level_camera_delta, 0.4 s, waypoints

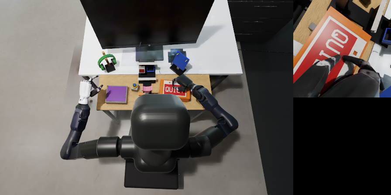R 169 1043 429, -51 86 4, -39 -28 88, 5, tips 15 102 167, 16 126 182, 0 92 117, -19 97 119, -36 103 117. L -304 893 403, 69 28 67, -25 -77 58, 56, tips -5 85 166, -4 155 177, 10 97 113, 24 100 112, 41 104 109. Camera 1138, -1 95 31, 100 1 0

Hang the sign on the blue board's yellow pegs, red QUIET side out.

R521505485498501499498t500500500i500500500 L500500500500500500505t500500500i500500500l500500500
